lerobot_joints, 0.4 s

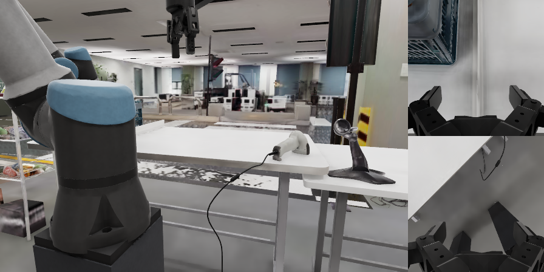R joints -204 -118 115 -90 -91 17, 332 -253 320, 3 -3 -100, -66 -75 1, 85. L joints -210 -81 135 -165 -77 -30, 511 169 87, 43 2 -90, 4 -100 0, 85. Camera -298 -522 225, 93 31 -19, 31 -95 0
{"right_j1.pos": -203.8, "right_j2.pos": -117.5, "right_j3.pos": 115.1, "right_j4.pos": -89.6, "right_j5.pos": -90.7, "right_j6.pos": 17.2, "right_grip.pos": 100, "left_j1.pos": -210.4, "left_j2.pos": -80.5, "left_j3.pos": 134.5, "left_j4.pos": -165.4, "left_j5.pos": -76.7, "left_j6.pos": -30.4, "left_grip.pos": 100}

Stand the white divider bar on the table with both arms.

{"right_j1.pos": -203.8, "right_j2.pos": -117.5, "right_j3.pos": 115.1, "right_j4.pos": -89.6, "right_j5.pos": -90.7, "right_j6.pos": 17.2, "right_grip.pos": 100, "left_j1.pos": -210.8, "left_j2.pos": -76.9, "left_j3.pos": 135.5, "left_j4.pos": -170.2, "left_j5.pos": -76.7, "left_j6.pos": -30.3, "left_grip.pos": 71}
